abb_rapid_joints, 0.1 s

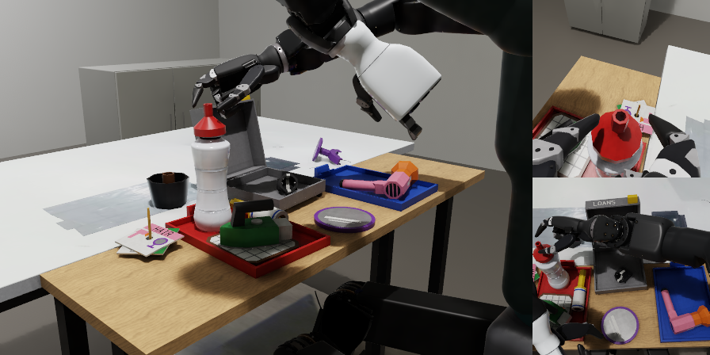R joints -96 -10 98 33 70 2 1, 483 221 218, -24 81 -53, 94 32 7, 44, tips 21 65 204, 17 126 203, 3 69 135, -20 76 137, -43 84 138. L joints -115 49 -123 -34 112 5 45, 229 60 198, 24 -63 -74, -95 1 -32, 59, tips 5 75 186, 9 154 181, 20 97 133, 42 104 129, 65 111 125. Camera -164 746 349, 67 -68 -29, -72 -70 0
T_ROB_R: MoveAbsJ [-96.3,-9.8,98.1,32.5,70.1,2.1,1.2], vmax, fine, tool0;
T_ROB_R: g_MoveTo 43.7;
T_ROB_R: Set_thumb [20.9,64.7,204.2];
T_ROB_R: Set_index [17.4,126.4,202.6];
T_ROB_R: Set_middle [3.3,68.6,134.6];
T_ROB_R: Set_ring [-20.2,76.2,136.6];
T_ROB_R: Set_little [-43.2,84.0,137.8];
T_ROB_L: MoveAbsJ [-115.4,49.4,-123.1,-34.3,111.6,4.7,45.1], vmax, fine, tool0;
T_ROB_L: g_MoveTo 59.1;
T_ROB_L: Set_thumb [4.6,75.0,186.4];
T_ROB_L: Set_index [8.8,153.9,181.1];
T_ROB_L: Set_middle [19.6,96.9,132.6];
T_ROB_L: Set_ring [41.9,103.9,129.1];
T_ROB_L: Set_little [64.7,110.6,125.2];

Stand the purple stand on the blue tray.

T_ROB_R: MoveAbsJ [-96.3,-10.2,98.1,32.0,70.0,2.1,1.0], vmax, fine, tool0;
T_ROB_R: g_MoveTo 50.6;
T_ROB_R: Set_thumb [20.8,65.3,204.2];
T_ROB_R: Set_index [17.3,125.7,202.6];
T_ROB_R: Set_little [-43.2,84.1,137.7];
T_ROB_L: g_MoveTo 62.2;
T_ROB_L: Set_thumb [4.7,75.6,186.4];
T_ROB_L: Set_index [8.8,153.7,181.1];
T_ROB_L: Set_little [64.7,110.6,125.1];
